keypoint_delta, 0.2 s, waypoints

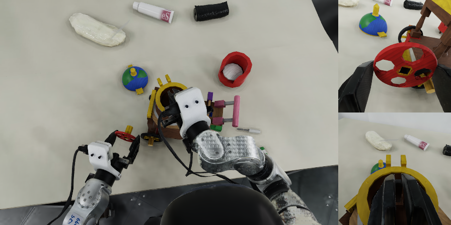R 8 500 245, -42 26 87, 90 -1 44, 8. L -109 606 179, 32 21 92, 93 -25 -27, 60. Camera 686, 0 93 37, 100 0 0

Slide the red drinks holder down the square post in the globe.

R500500500507500503493500496 L506509486482486502561463489
